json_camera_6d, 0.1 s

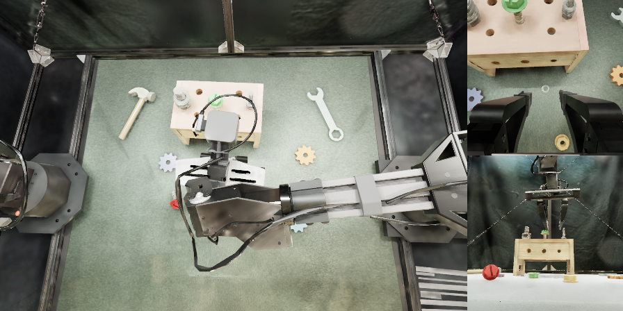R -13 8 511, 10 -31 94, 99 10 -8, 31. L -362 36 405, 24 26 94, 3 -97 26, 49. Camera 645, -5 -25 -97
{"right": {"position": [-0.013, 0.008, 0.511], "rotation": [0.068, -0.945, -0.320, 0.992, 0.098, -0.078], "gripper": 0.031}, "left": {"position": [-0.362, 0.036, 0.405], "rotation": [-0.970, 0.035, 0.241, 0.029, -0.966, 0.256], "gripper": 0.049}}

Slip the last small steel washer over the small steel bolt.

{"right": {"position": [-0.025, 0.027, 0.568], "rotation": [0.103, -0.921, -0.376, 0.988, 0.137, -0.064], "gripper": 0.031}, "left": {"position": [-0.362, 0.037, 0.405], "rotation": [-0.970, 0.034, 0.242, 0.030, -0.966, 0.256], "gripper": 0.049}}
